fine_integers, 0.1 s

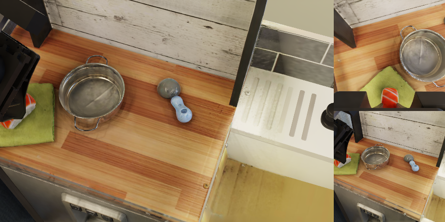R 260 142 30, 45 -17 -87, -32 -95 2, 19. Camera 15 -171 596, 48 16 -86, 32 -95 0
26012,14225,3003,29114,-4746,7469,1894

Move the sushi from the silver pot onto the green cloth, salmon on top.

25856,14509,2883,29090,-4784,7593,1249
